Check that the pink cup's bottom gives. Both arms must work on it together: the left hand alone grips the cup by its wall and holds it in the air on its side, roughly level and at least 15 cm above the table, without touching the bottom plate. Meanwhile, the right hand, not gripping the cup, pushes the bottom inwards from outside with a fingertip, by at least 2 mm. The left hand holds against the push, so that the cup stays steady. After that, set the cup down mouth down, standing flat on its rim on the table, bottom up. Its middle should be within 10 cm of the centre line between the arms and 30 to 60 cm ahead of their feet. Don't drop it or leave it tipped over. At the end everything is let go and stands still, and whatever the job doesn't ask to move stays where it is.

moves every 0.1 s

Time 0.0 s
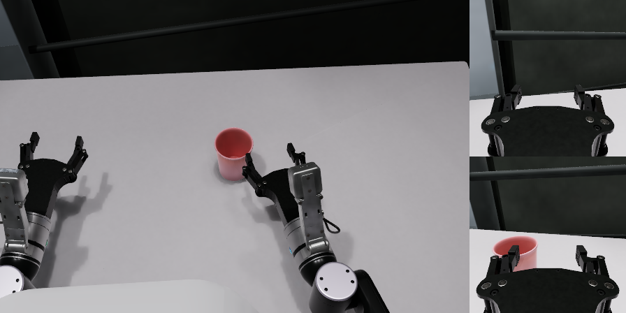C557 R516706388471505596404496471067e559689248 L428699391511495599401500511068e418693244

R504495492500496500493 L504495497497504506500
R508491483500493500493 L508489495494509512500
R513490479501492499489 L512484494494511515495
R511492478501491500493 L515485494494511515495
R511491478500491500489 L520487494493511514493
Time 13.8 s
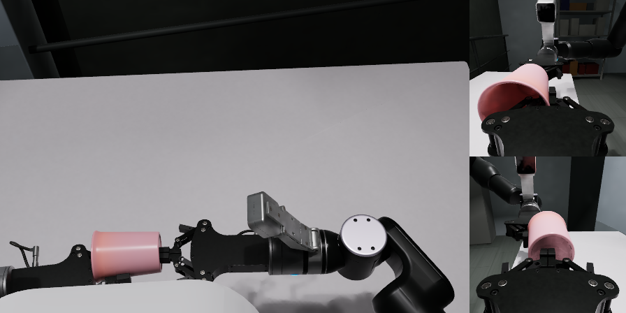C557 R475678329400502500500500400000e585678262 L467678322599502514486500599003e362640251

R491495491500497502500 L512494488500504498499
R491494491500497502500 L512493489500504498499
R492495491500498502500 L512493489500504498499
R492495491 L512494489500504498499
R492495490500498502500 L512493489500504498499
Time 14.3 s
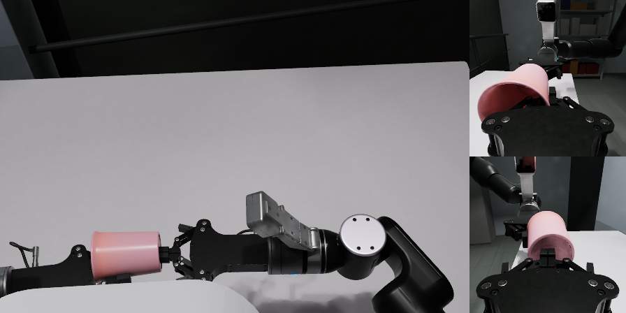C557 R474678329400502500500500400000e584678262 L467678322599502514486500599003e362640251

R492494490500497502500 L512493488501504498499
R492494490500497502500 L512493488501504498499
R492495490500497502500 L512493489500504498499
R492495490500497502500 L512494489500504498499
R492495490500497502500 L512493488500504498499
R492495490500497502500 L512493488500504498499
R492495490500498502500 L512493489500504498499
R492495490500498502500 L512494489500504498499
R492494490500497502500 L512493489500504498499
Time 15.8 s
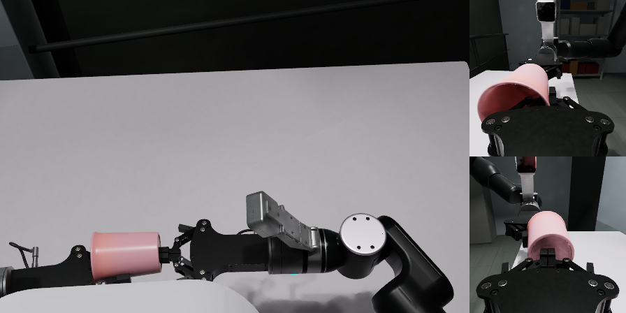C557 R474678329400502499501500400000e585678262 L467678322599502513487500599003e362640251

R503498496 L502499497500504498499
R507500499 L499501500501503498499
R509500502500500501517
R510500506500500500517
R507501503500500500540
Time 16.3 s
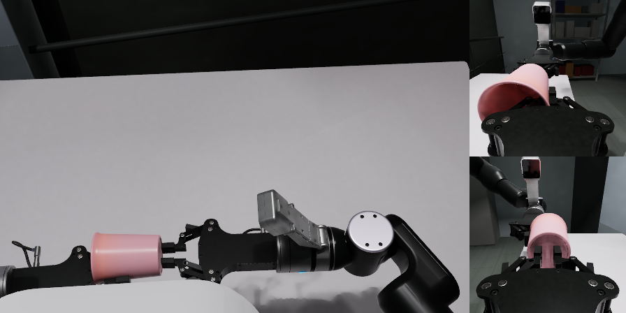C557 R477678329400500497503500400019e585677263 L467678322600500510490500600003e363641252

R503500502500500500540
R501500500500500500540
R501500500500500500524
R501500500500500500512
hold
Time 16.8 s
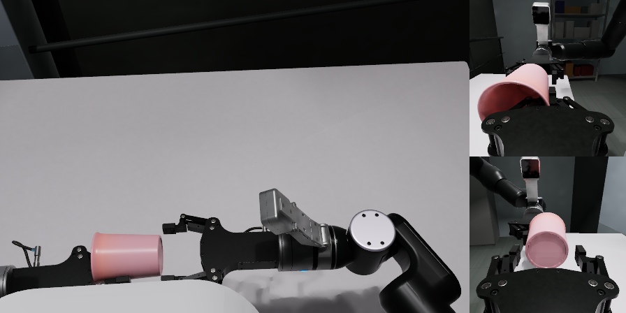C557 R478678329400500497503500400066e585677263 L467678321600500510490500600003e363641252

hold
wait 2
R495500500
R490500500
R488500499
R490499500
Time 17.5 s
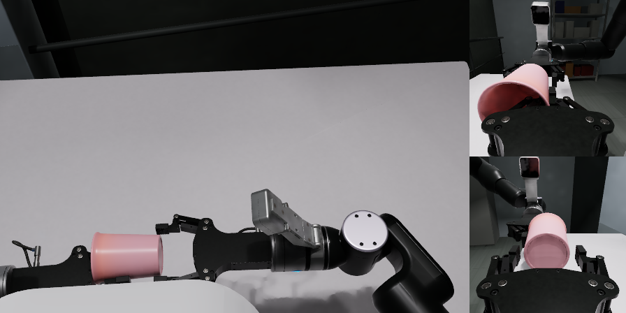C557 R475678329400500497503500400066e584678263 L467678321600500510490500600003e363641252

R491500500
R491499500
R494500500
R495500500
R494500500
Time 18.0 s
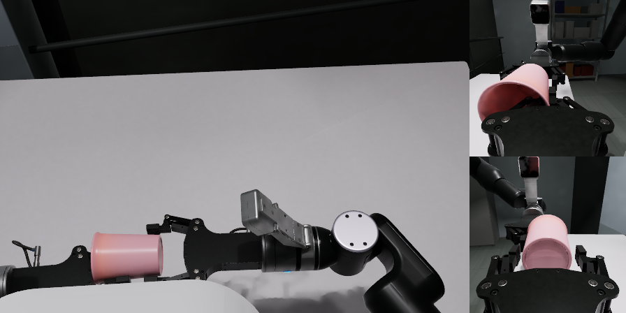C557 R472678329400500497503500400066e583679264 L467678321600500510490500600003e363641252

R495500500500500500460
R498499500500500500460
R499500501500500500460
R499500501500500500460
R499500501500500500460
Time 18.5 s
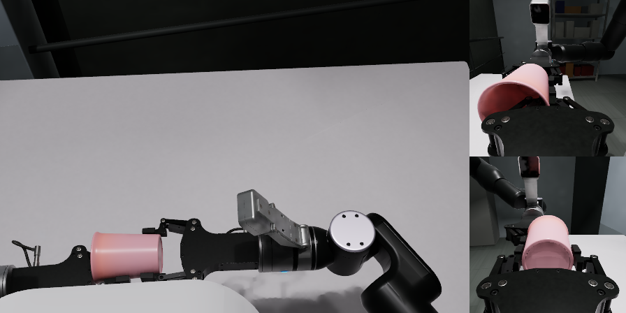C557 R471678329400500496504500400055e582679265 L467678322600500510490500600003e363641252

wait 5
L501500499500500500522
L501500499500500500522
L501499499500500500517
hold
hold
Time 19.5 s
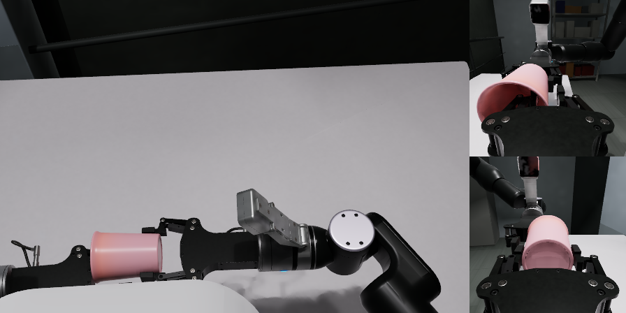C557 R471678329400500496504500400055e582679265 L467678322599500510490500599023e363641252

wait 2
R503500500 L491500499
R505500500 L482500499
R509500500 L473502501
R511501499 L468503503
R513502500499502492490 L471503503
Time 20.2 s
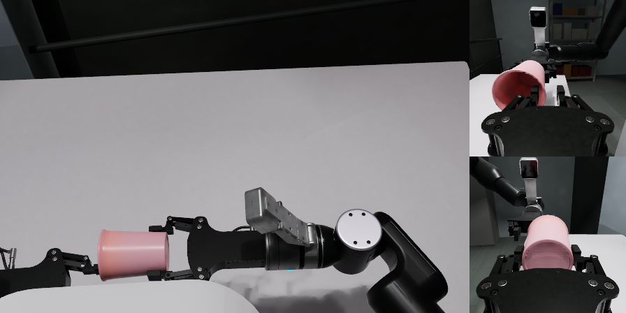C557 R474678329400502497503499400055e584678265 L458678320600499509491500600023e362638249

R514503501497503483490 L476503503
R514503503498503480490 L484502503
R512503506498503481490 L489502503
R511504509498504481490 L494501503
R510505511499504480490 L495502503
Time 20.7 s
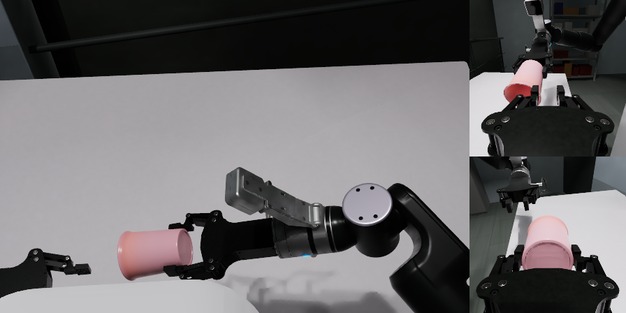C557 R480682333407535503494493400055e591671269 L453678320600499509491500600023e361636248

R508506512499503480490 L496501503
R506507513498503481490 L497501503
R505508515498503481490 L497501502
R504508515498503481490 L497501502
R502509516498502481490 L497501502
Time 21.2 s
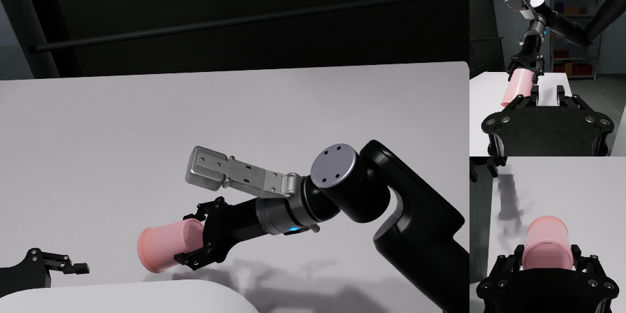C557 R483688339425566506484491402055e590664284 L453678321600500509490500600023e361636248

R502510516498502481490 L498501502
R501511516498503481490 L499500501
R501511516498503481490
R500513515497503481490
R502514518498503480490
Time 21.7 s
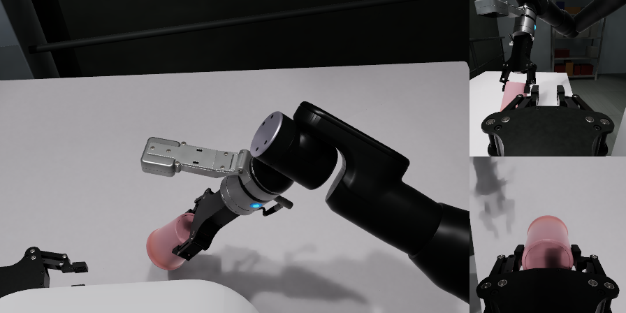C557 R482695344449586503477490403055e583650304 L452678321600500510490500600023e361636248

R508518521499505476490e481407552
R511518525500506474490e465411547
R510518523500505473490e450420540
R509515522501504475490e443435529
R503506516502502486490
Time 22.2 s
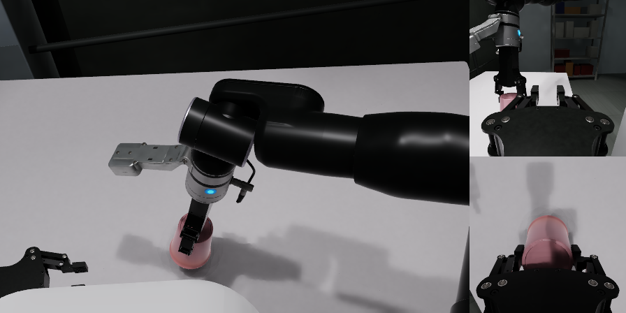C557 R485705351484599502467496406055e566618322 L452678321600500510490500600023e361636248

R501506509500501490490
R501510503498503489490e464478507
R500511502499502489490e460477505
R500505505500501492490
R501505503500500496490
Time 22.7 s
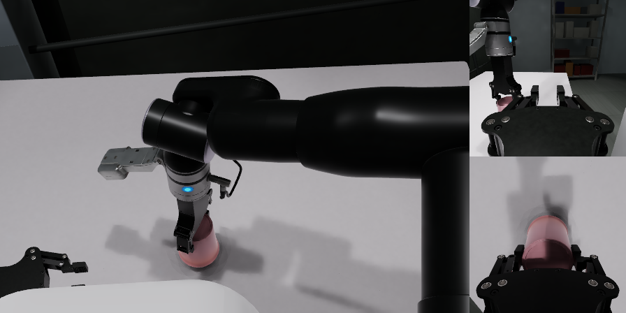C557 R486709353500600500464500407055e551609325 L452678321600500510490500600023e361636248

R500506500
R500508499e490488499
R499508498e487484498
R502505502
R500502502
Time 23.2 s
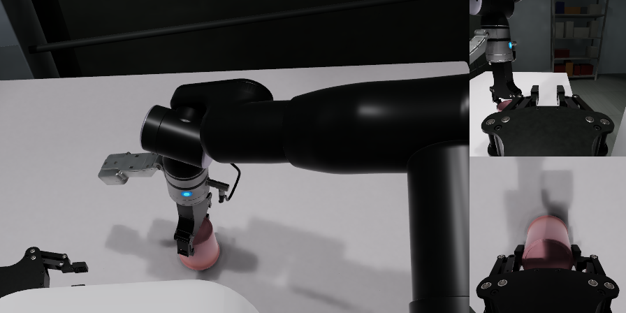C557 R485712353501600500464501407055e547606325 L452678321600500510490500600023e361636248

hold
hold
hold
hold
hold
hold
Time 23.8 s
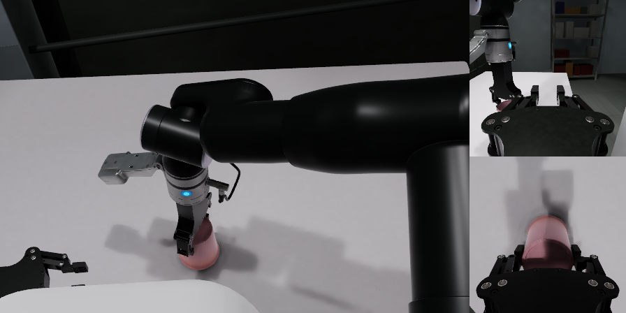C557 R485712353500600500464500407055e547606325 L452678321600500510490500600023e361636248

R500500499500501501514
R500500499500501500513
R500500499500500500511
hold
hold
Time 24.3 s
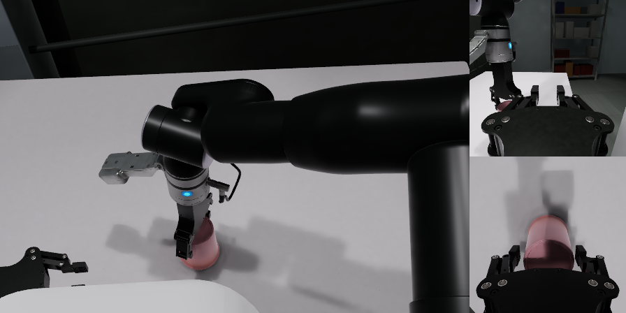C557 R485713353500600500464500407066e547605325 L452678321600500510490500600023e361636248

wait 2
R501493500
R500485500
R500475502e496473494
R499469502e494466492
R502468505
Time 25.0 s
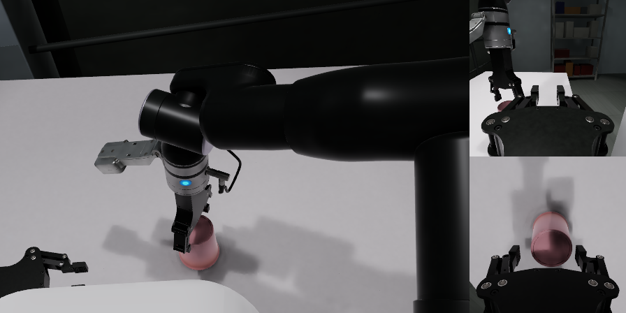C557 R485703352500600499464499407066e547598323 L452678321600500510490500600023e361636248

R501471504
R501483502e496482494
R500492502e495488496
R502498501
hold
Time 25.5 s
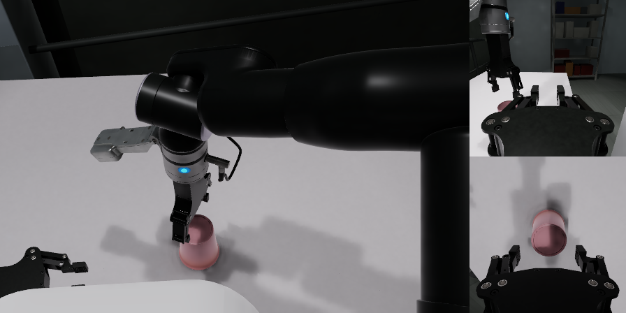C557 R485698352500600500464500407066e546592321 L452678321600500510490500600023e361636248

hold
hold
hold
hold
hold
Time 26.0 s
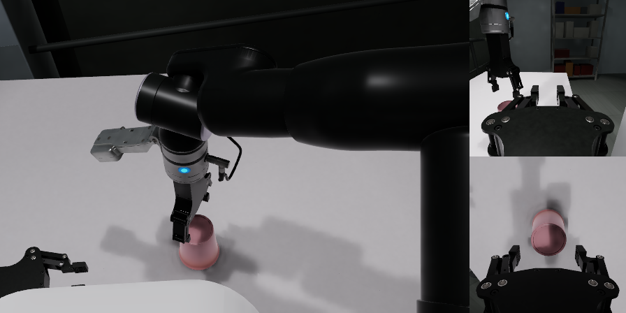C557 R485698353500600500464500407066e546592321 L452678321600500510490500600023e361636248

hold
hold
hold
hold
hold
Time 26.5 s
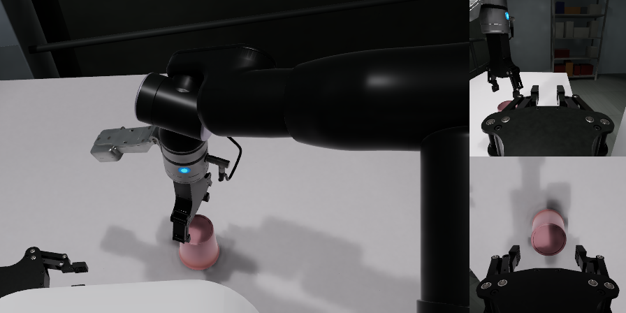C557 R485698352500600500464500407066e546592321 L452678321600500510490500600023e361636248

done
